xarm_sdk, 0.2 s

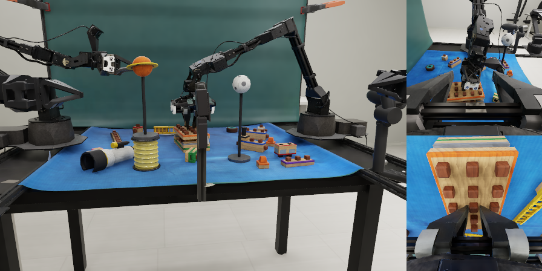R 33 4 75, 25 6 -97, -16 99 2, 13. L -1 185 287, 0 -100 -5, -100 -1 4, 56. Camera -979 107 274, 96 -14 -22, -15 -99 0
right.set_servo_cartesian([33.1, 4.1, 75.0, 178.8, 15.1, -170.8])
right.set_gripper_position(199)
left.set_servo_cartesian([-0.8, 185.4, 286.8, 137.6, -86.2, -47.4])
left.set_gripper_position(850)

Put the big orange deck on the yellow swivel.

right.set_servo_cartesian([32.2, 2.3, 69.6, 179.6, 15.2, -170.7])
right.set_gripper_position(0)
left.set_servo_cartesian([-0.8, 185.4, 286.9, 137.1, -86.2, -46.9])
